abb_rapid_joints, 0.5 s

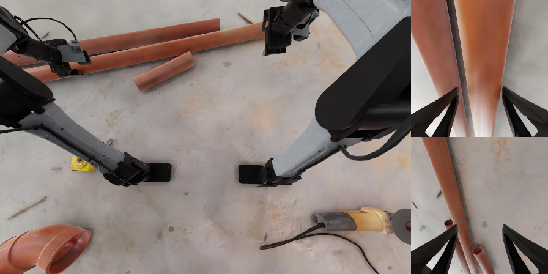R joints 2 115 99 -53 -3 84, 471 -209 135, 36 6 -93, -92 -14 -37, 77. L joints 39 135 111 -46 10 115, 436 547 50, 38 8 -92, -90 -20 -38, 75. Camera 56 -5 549, 16 1 -99, 2 -100 -1
T_ROB_R: MoveAbsJ [1.9,115.2,99.1,-52.8,-2.6,83.6], vmax, fine, tool0;
T_ROB_R: g_MoveTo 76.9;
T_ROB_L: MoveAbsJ [39.4,134.9,111.5,-46.1,10.1,114.9], vmax, fine, tool0;
T_ROB_L: g_MoveTo 74.6;

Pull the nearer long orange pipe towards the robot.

T_ROB_R: g_MoveTo 76.0;
T_ROB_L: MoveAbsJ [38.9,137.1,110.1,-43.4,9.4,113.4], vmax, fine, tool0;
